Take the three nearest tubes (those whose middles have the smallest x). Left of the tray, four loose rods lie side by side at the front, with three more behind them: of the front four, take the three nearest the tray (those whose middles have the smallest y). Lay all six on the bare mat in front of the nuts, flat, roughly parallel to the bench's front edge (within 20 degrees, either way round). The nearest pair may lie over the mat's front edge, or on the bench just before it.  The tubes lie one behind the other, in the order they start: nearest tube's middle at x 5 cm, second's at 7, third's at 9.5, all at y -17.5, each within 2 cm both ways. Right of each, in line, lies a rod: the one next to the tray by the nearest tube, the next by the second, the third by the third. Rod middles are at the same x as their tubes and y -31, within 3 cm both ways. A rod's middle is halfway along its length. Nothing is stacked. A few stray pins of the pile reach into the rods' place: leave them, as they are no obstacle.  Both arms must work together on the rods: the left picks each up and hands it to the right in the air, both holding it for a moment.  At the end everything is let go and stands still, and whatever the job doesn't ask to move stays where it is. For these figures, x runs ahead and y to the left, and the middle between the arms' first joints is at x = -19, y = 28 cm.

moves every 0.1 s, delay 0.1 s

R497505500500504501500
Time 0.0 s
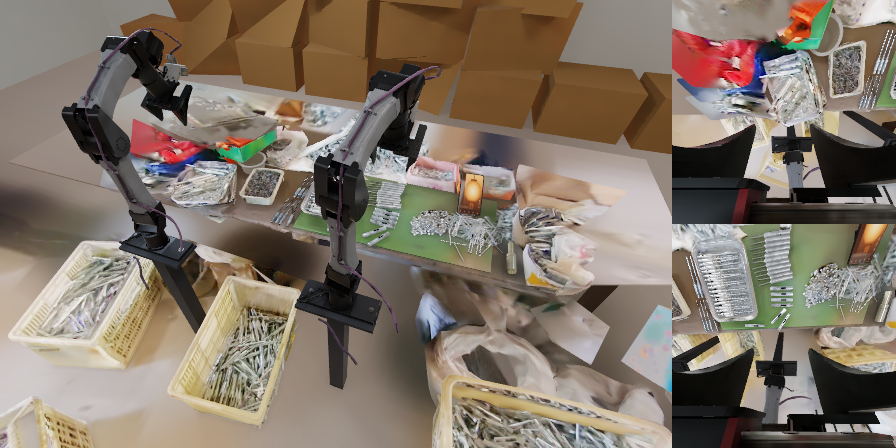C545 R533638443514589544594502466087 L366638504514589544595501468087

R493509501500508501500
R485519502501519503490
R476524502503528503490
R471530499503537504486
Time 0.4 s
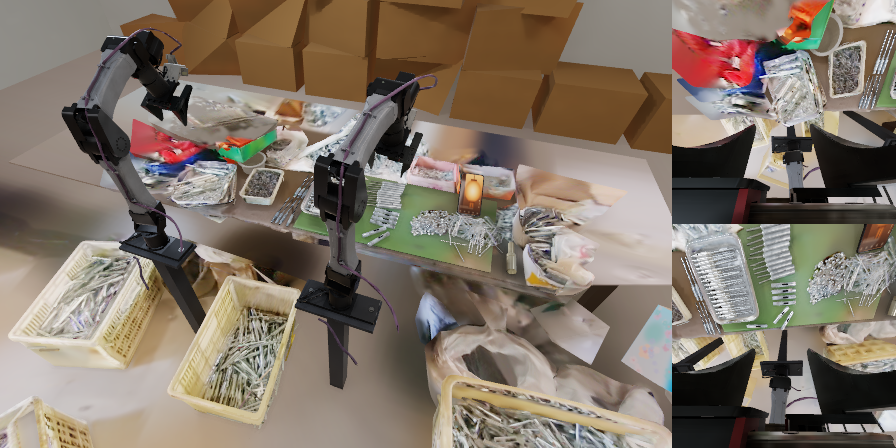C545 R530645444514591540591505458080 L366638504514589544595501468087

R471533499503544505491
R472535500502548505487
R474536502503550505492
R474536504505551504487
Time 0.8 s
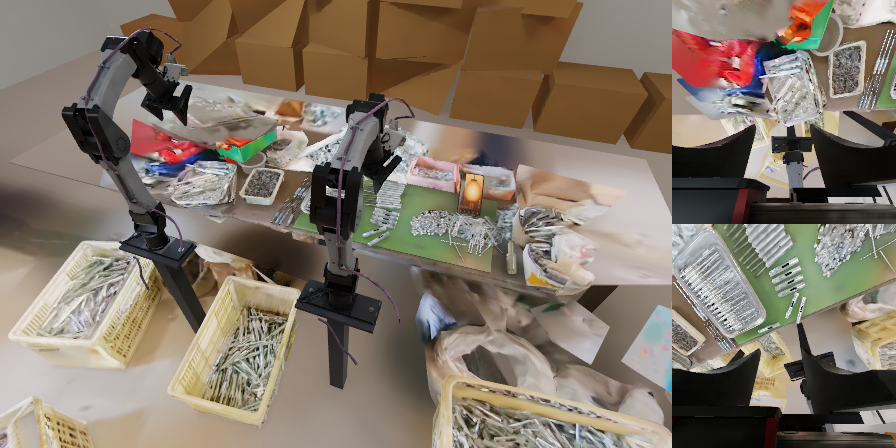C545 R518659443521593530570507429064 L366638504514589544595501468087

R474537505506552503491
R475539506506552503487
R476541508506552503492
R481543509506551503487
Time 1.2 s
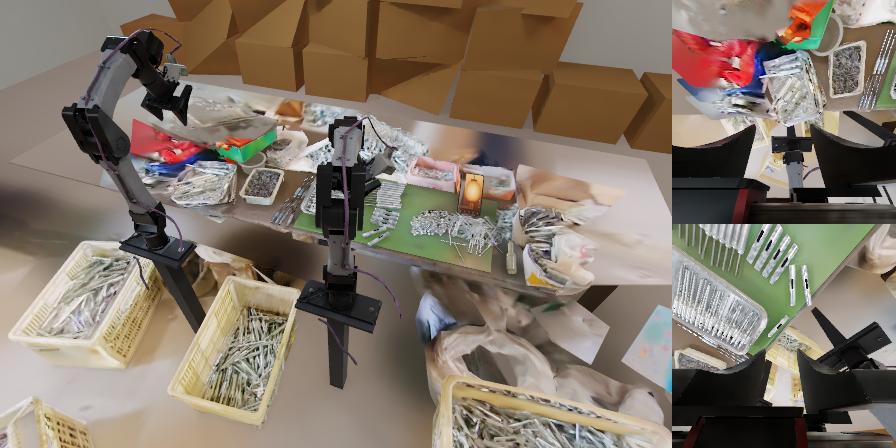C545 R507674442527595516531507405048 L366638504514589544595501468087

R485544509505550503491
R493536507505546503490
R497530506504541502494
R499523506504529501500
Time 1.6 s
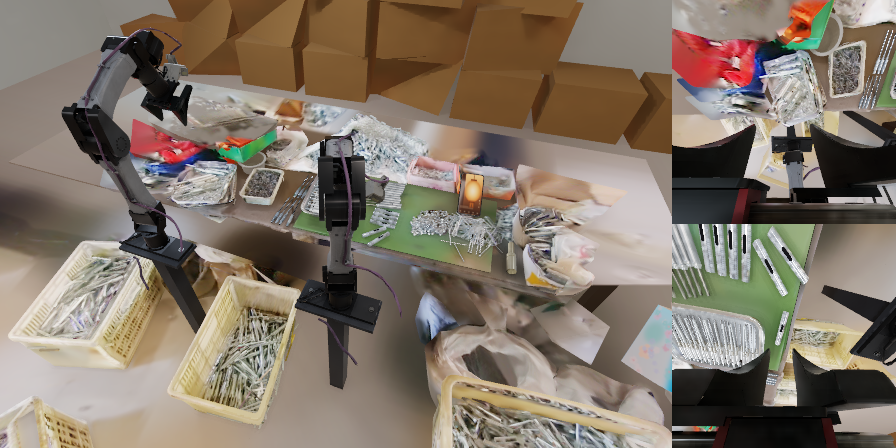C545 R501688443528596503485507401034 L366638504514589544595501468087

R499520505504518501500
R498511504503509500500
R498505502502504500500
R498501503
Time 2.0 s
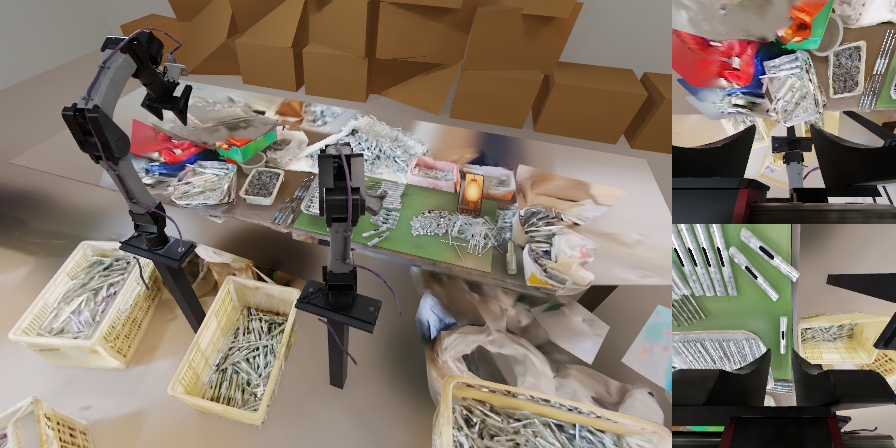C545 R502694444528596500467510406032 L366638504514589544595501468087

R498501503
R498500503
R498500503
R498500502
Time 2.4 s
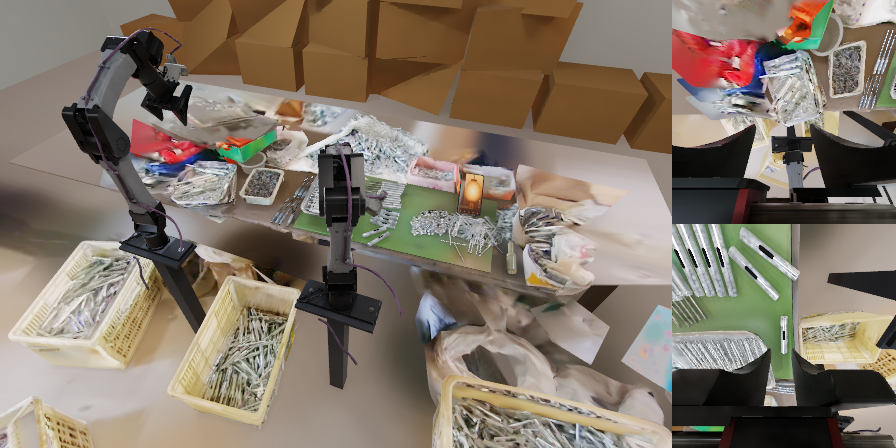C545 R502694444528596500466510407032 L366638504514589544595501468087

hold
hold
hold
hold
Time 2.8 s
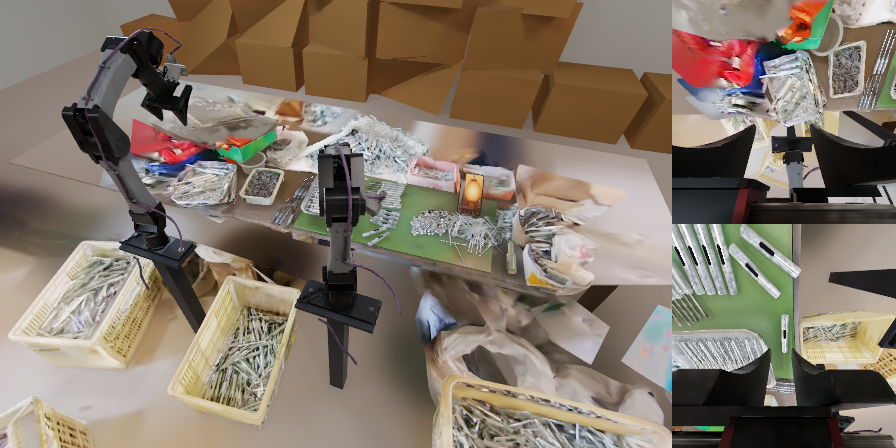C545 R501694444528596501466511407032 L366638504514589544595501468087

R500507500
R500514500
R501522498
R501526497
R501524497
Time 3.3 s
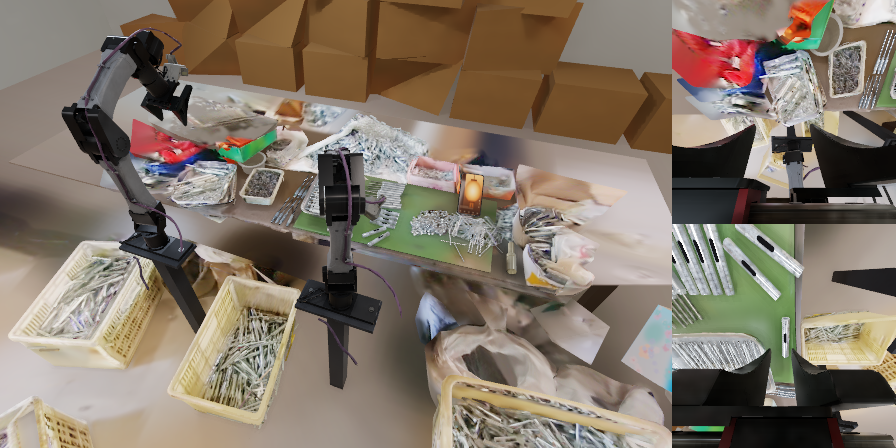C545 R501699445528596502466512407032 L366638504514589544595501468087

R501519497
R501513498
R501509498
R501505499
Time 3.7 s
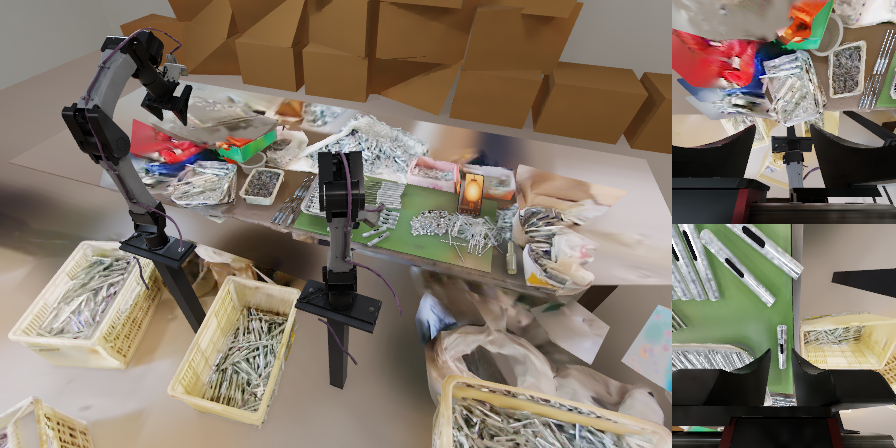C545 R501706444528596501466512407032 L366638504514589544595501468087

R501502499
R501501500
hold
R501503500499499500468
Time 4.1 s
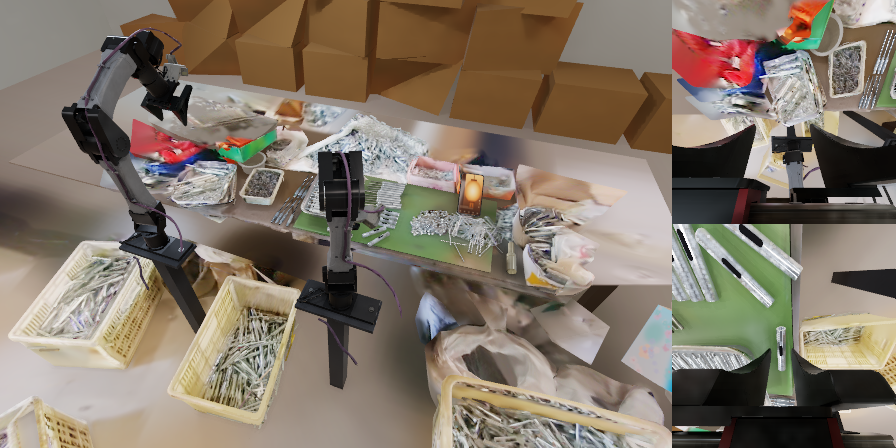C545 R501706444528596501466511407032 L366638504514589544595501468087

R501504500499499500468
R501503499499499500487
R501503499499499500488
R501503499499499500488
R501503498
R498484506504498500490
R494466513509498500490
R500452510508498500490
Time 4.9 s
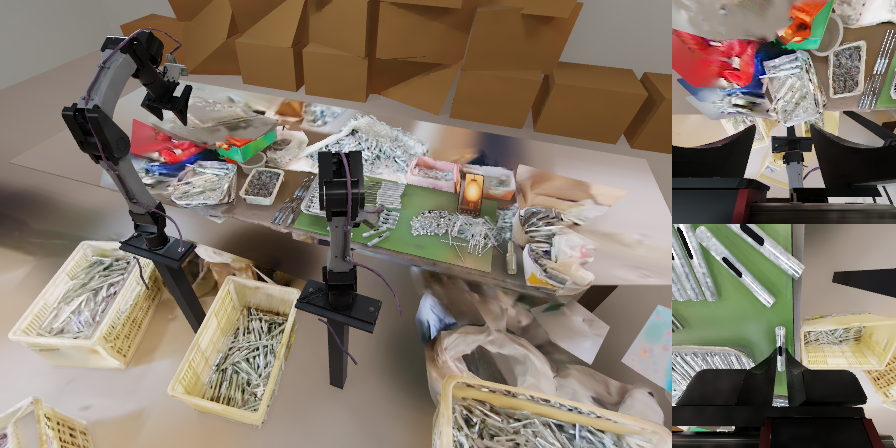C545 R501706444528596502466511407012 L366638504514589544595501468087

R508441510508500501490
R534456495504500500490
R557474479499499500490
R574484475496497500490
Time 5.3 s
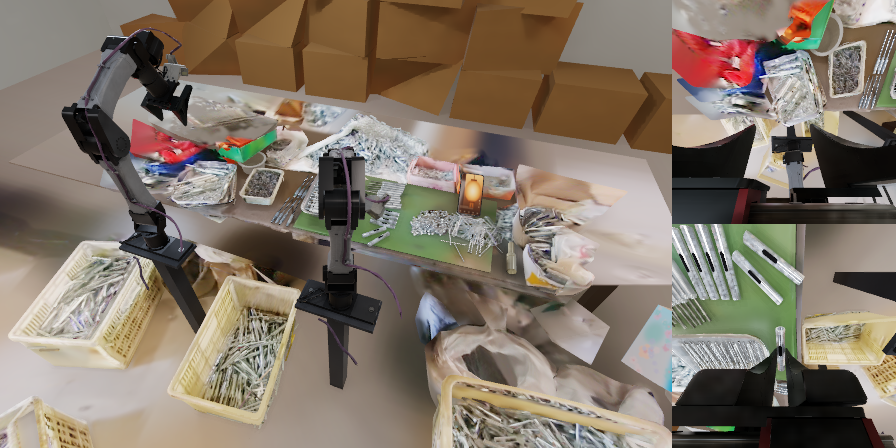C545 R507695444528596504464514408012 L366638504514589544595501468087

R579488477495493500490
R578490476495490500490
R579489479496488500490
R578492479497488500490
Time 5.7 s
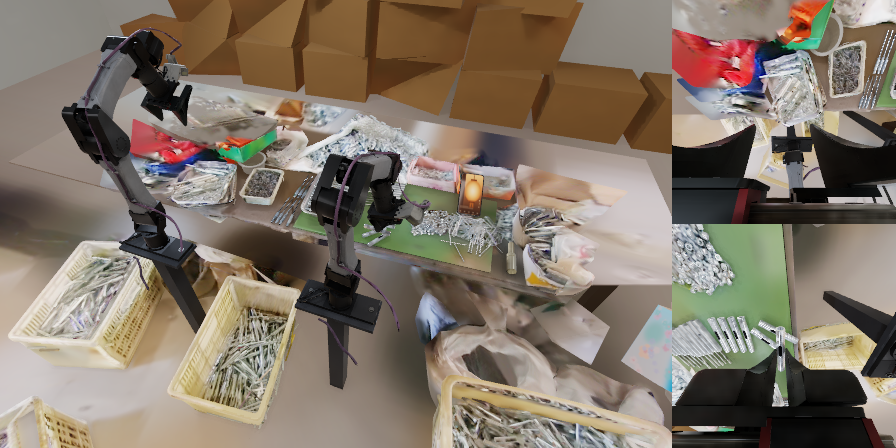C545 R533694434527596495460507409012 L366638504514589544595501468087

R577496479497488500490
R550512481496489502490
R527526483495489504490
R509526491497492503490
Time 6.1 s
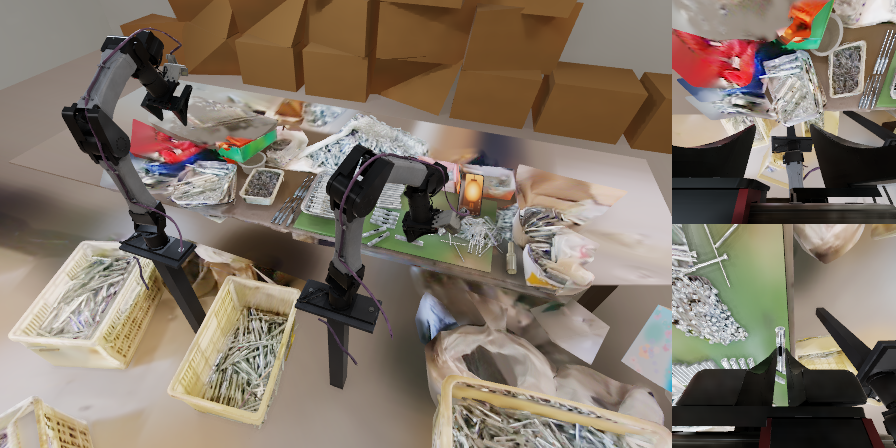C545 R555698427526596492465502406012 L366638504514589544595501468087

R500524492498495503490
R499514496500497502490
R501508498
R502503498
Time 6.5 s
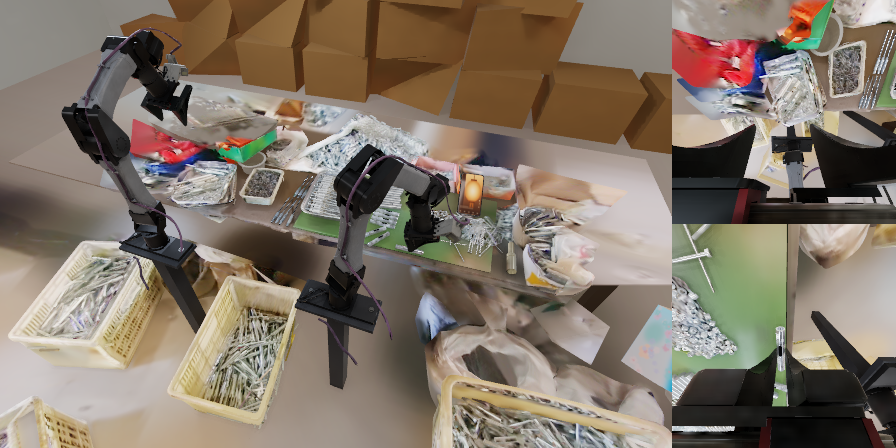C545 R556707425524597491470498404012 L366638504514589544595501468087

R502501498
R502501498
R502501498
R501501498
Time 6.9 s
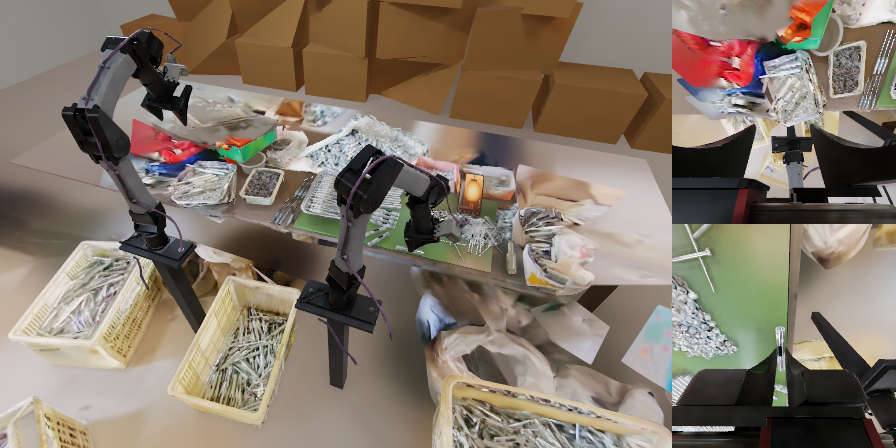C545 R556707426524597491471498404012 L366638504514589544595501468087

R501501498
R501501498
R501501498
R501501498
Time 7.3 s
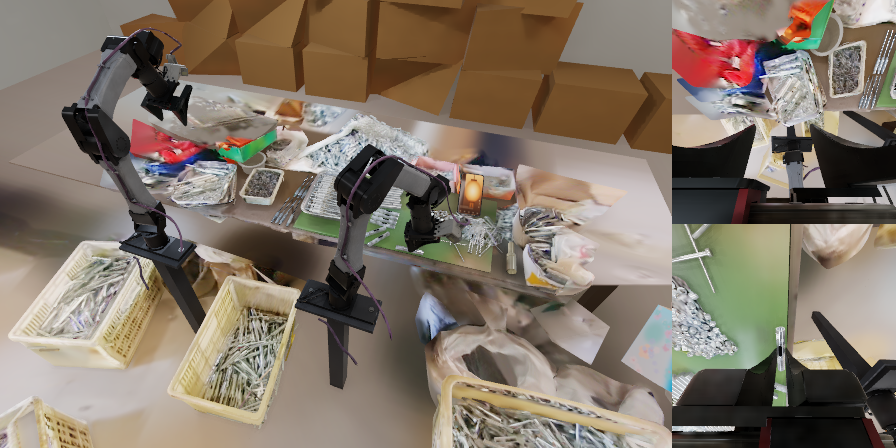C545 R556707426523597492471499404012 L366638504514589544595501468087

R501501498
R501501498
R501501498
R501501498
R501501498499501500514
R501501498499501500507
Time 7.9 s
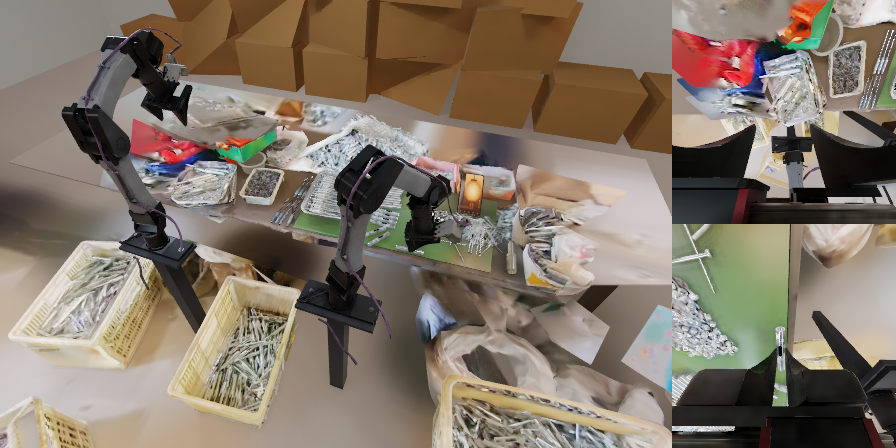C545 R556707426523597492471499404013 L366638504514589544595501468087

R501500498499501500505
R501497500
R505483503504500494500
R508469505507500490500
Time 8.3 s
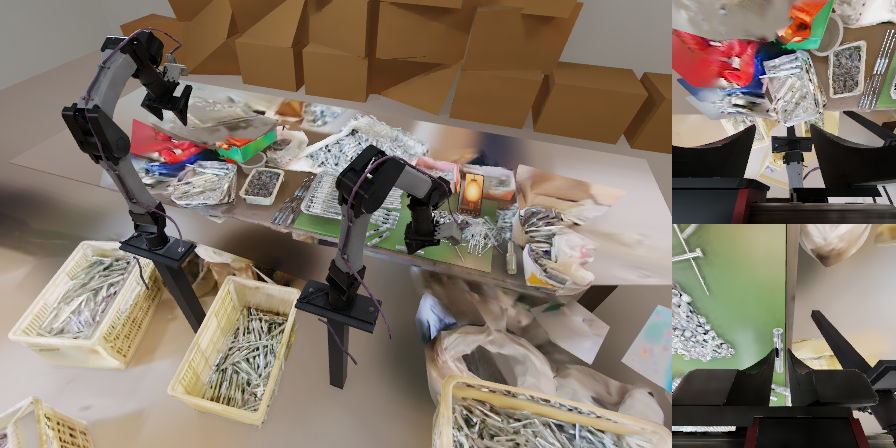C545 R556708425522597491470498404019 L366638504514589544595501468087

R510453513509493487500
R512443519509485486500
R497447523506474489500
R483450527504465491500
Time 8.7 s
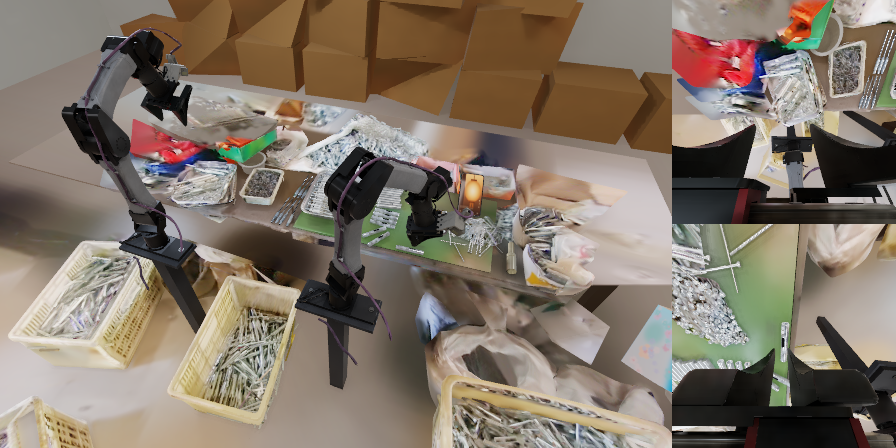C545 R558698427532595500477507403019 L366638504514589544595501468087

R456468530501458495507
R441483532500455497507
R437495531500455497508
R439503527499457498500
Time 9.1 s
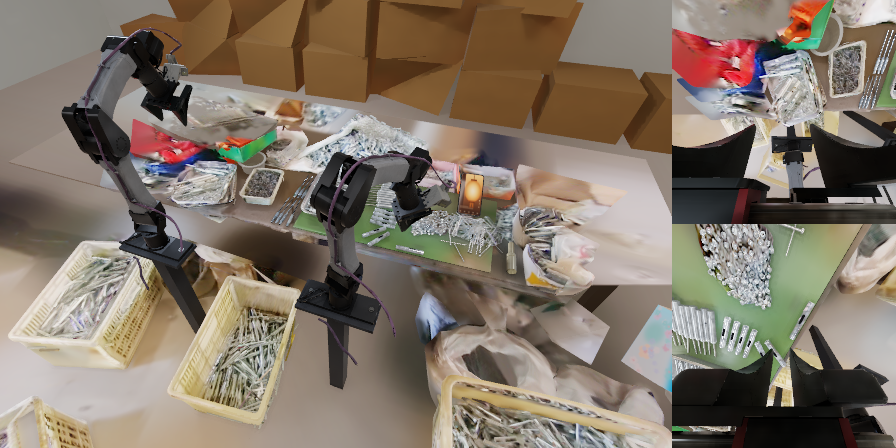C545 R545690435534593514518508402026 L366638504514589544595501468087

R459506522501462497505
R475507516502466497500
R488515505499477499500
R492522500497485502500
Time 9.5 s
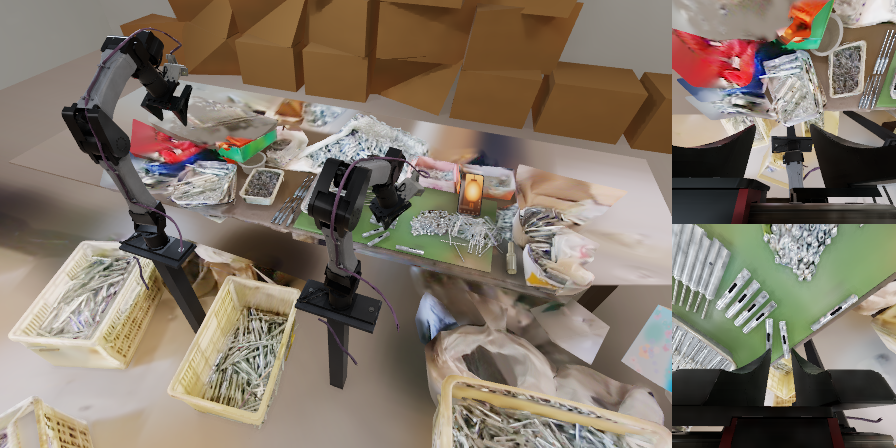C545 R534695441529592524552506415032 L366638504514589544595501468087

R494516500497491502500
R493509500498494503500
R495500503501496501500
R495498504502496501500
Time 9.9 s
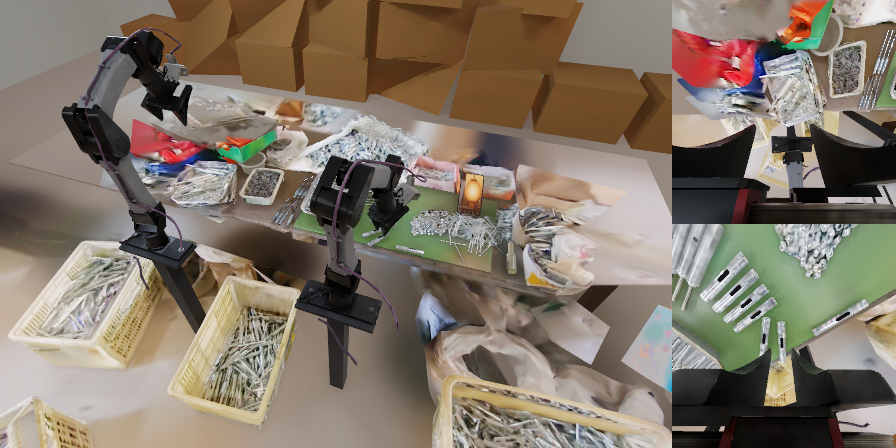C545 R533700440527594523558503419032 L366638504514589544595501468087

R495499503501497501500
R496498503501497501500
R496498503
R497498503
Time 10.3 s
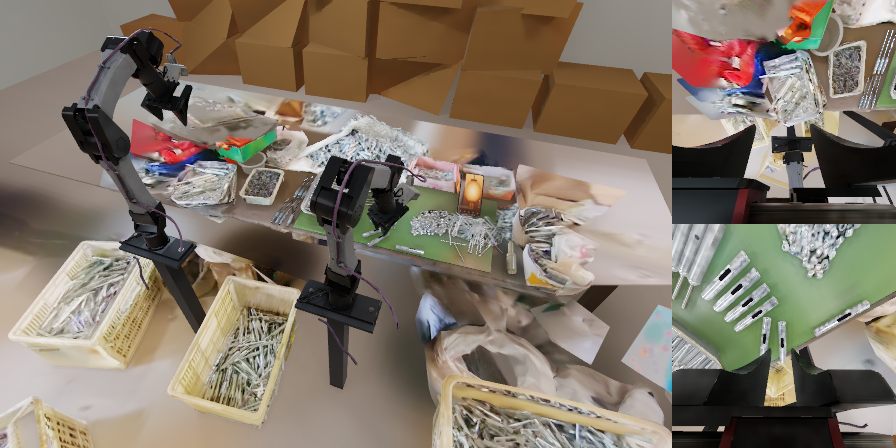C545 R533700440526594523559504420032 L366638504514589544595501468087

R497498503
R498498502
R499498502
R500498501
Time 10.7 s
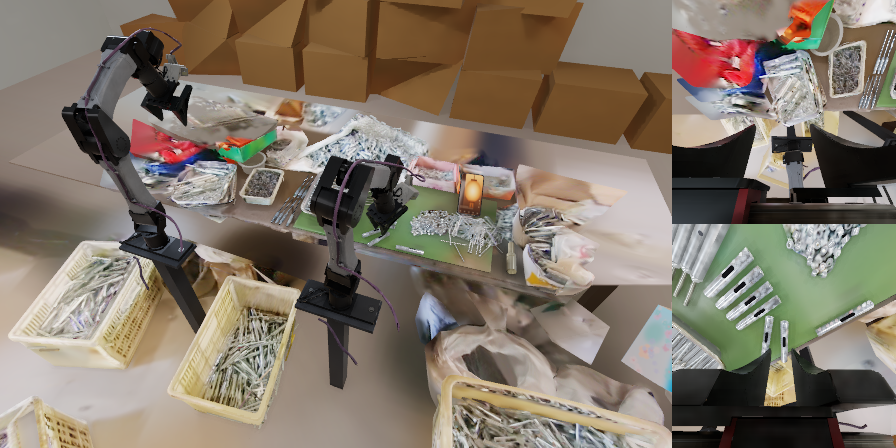C545 R532700440525594524561504421032 L366638504514589544595501468087

R501498501
R501498501
R501498501
R501498501
R501498501
R501498501
R501498501
R501498501
R500505499498500501500
R499512497495499502500
R498518495493499504500
R497523494491499505500
R497520494492500504500
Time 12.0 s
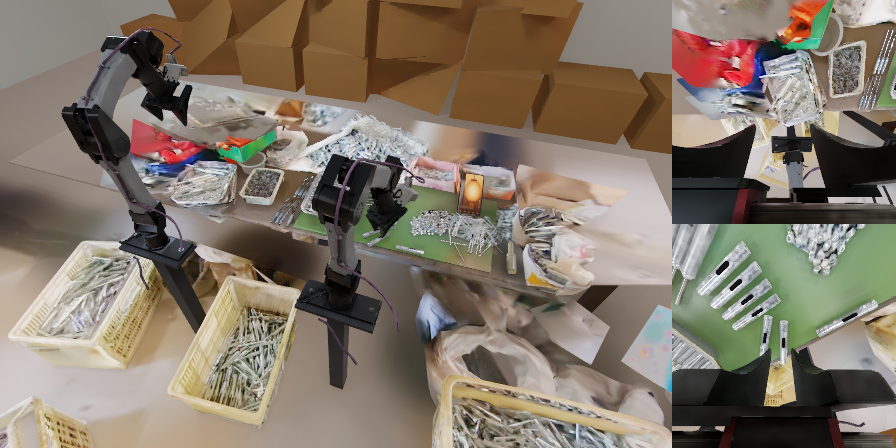C545 R532702440523595521561502421032 L366638504514589544595501468087

R498516495494500503500
R499511497496500502500
R499509498497500502500
R499507498497500502500
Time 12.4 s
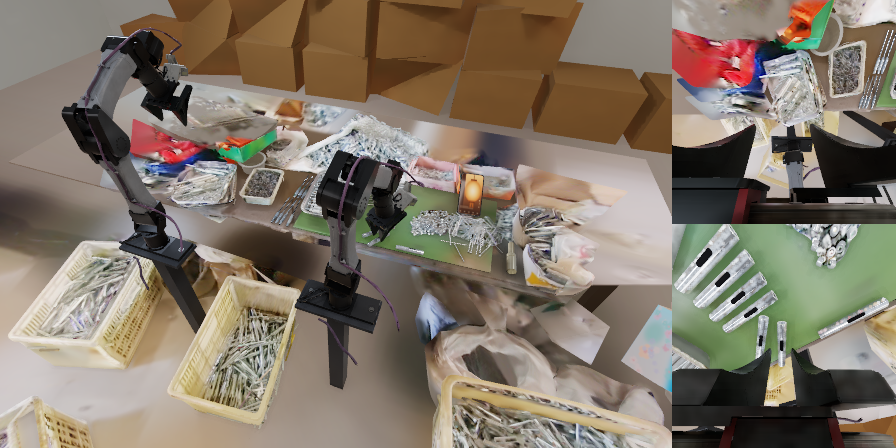C545 R531705439521596517561500421032 L366638504514589544595501468087

R499506498
R499506499
R500506499
R500504499
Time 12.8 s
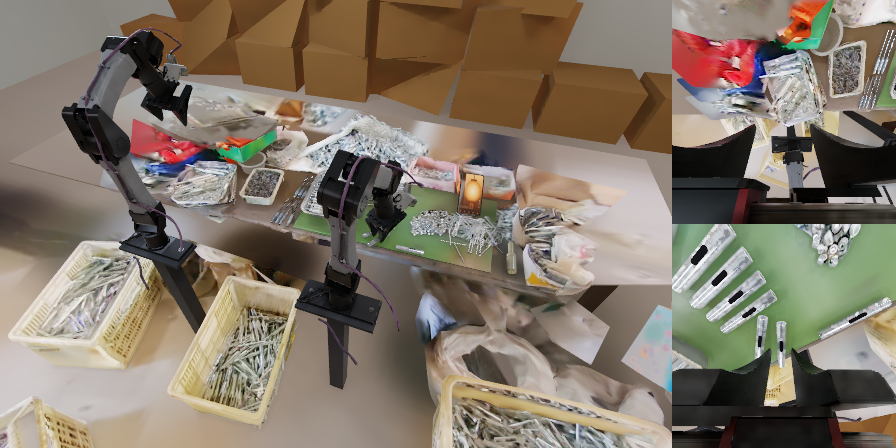C545 R531706438520597515562499421032 L366638504514589544595501468087

hold
hold
hold
R501500501500500500468
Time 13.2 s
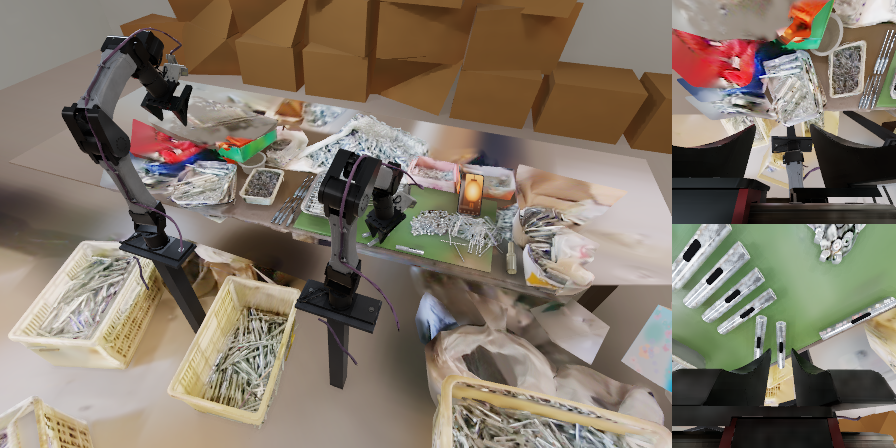C545 R531707438519597514562499421032 L366638504514589544595501468087

R501500500500500500468
R501500500500500500487
R501500500500500500488
R500500500500500500488
R500500500500500500488
R502488504505500497490
R504475508510501494490
R508460514513505493490
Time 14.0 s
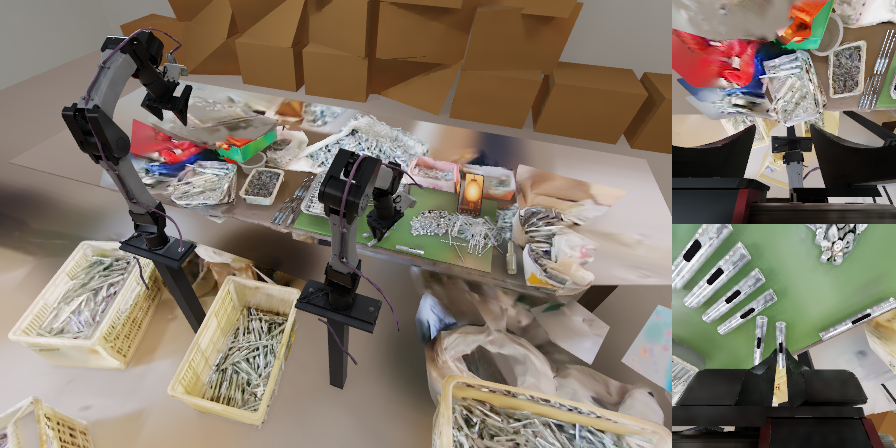C545 R531707439520597515562500422013 L366638504514589544595501468087

R512451518514510493490
R518462509507521497490
R522476497501531501490
R537487486498539502490
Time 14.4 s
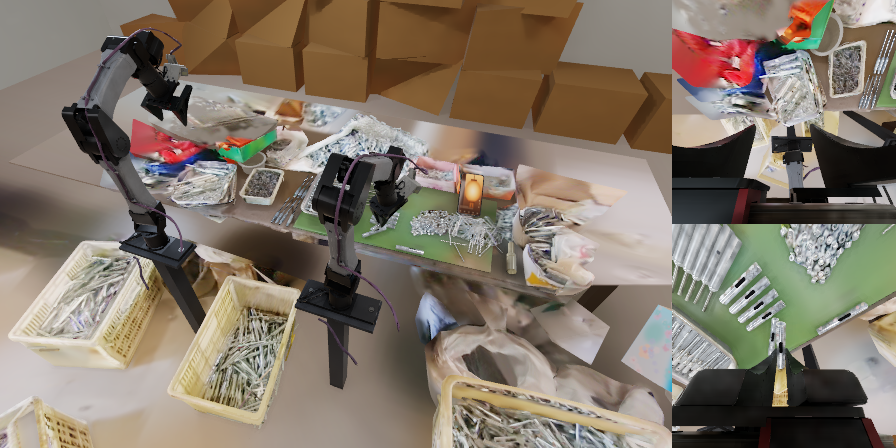C545 R533694443525594523555506416013 L366638504514589544595501468087

R551494481498543502490
R557500478498544501490
R556504478499543500490
R543511482498540500490
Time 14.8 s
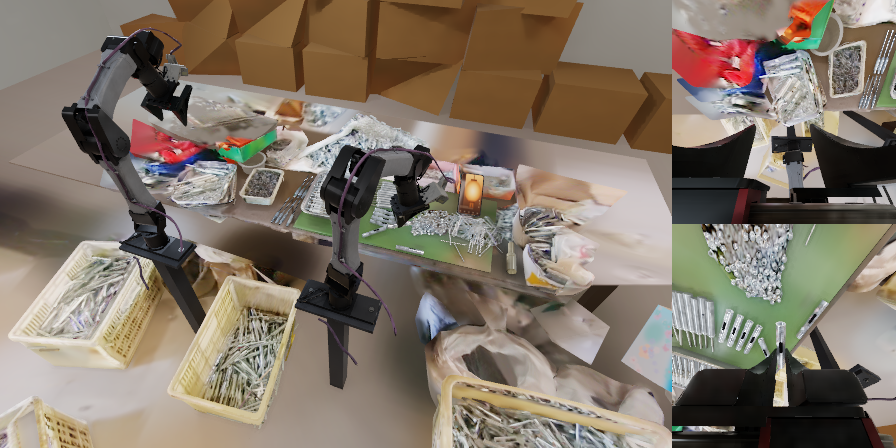C545 R549692438527596509516505401013 L366638504514589544595501468087

R531516486498538501490
R512525486496531502490
R500531483495526503490
R497529485495517501490
